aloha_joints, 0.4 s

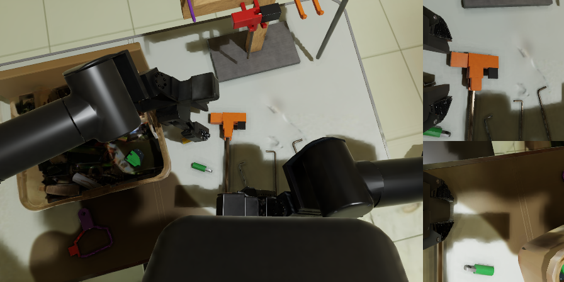R joints -30 -49 73 -144 -57 68 -23, 167 -10 -10, 13 49 -86, 97 -26 0, 0. L joints -75 36 -94 -106 35 43 -39, 386 -15 31, -8 -48 -88, -98 19 -2, 46. Camera 156 24 780, 23 -5 -97, -23 -97 0
[-1.307, 0.625, -1.641, -1.851, 0.608, 0.742, -0.684, 0.56, -0.523, -0.858, 1.269, -2.517, -1.001, 1.180, -0.399, 0.00]

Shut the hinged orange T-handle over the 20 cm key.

[-1.310, 0.585, -1.654, -1.788, 0.591, 0.714, -0.717, 0.56, -0.523, -0.858, 1.269, -2.517, -1.001, 1.179, -0.399, 0.00]
